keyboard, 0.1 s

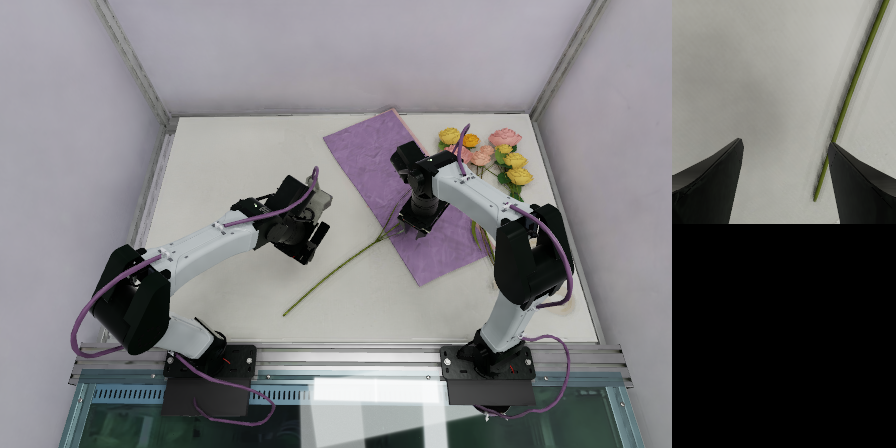R 171 857 462, 14 98 16, -77 0 63, 25. L -101 853 413, 29 90 33, 81 -4 -59, 60. Camera 950, -2 87 49, 100 2 0

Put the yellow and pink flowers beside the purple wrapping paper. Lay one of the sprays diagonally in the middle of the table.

R> d13 w2 q1 L> d8 r1 s4 k1 e2 j1 x1
